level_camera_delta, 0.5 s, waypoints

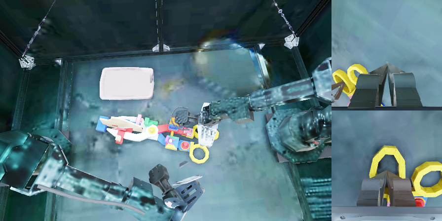R 144 776 224, -1 100 1, -17 1 -98, 0. L 64 720 -1, 33 92 21, -75 39 -53, 0. Camera 795, -1 93 37, 100 1 0

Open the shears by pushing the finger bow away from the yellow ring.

R497502536501484500500 L500500500
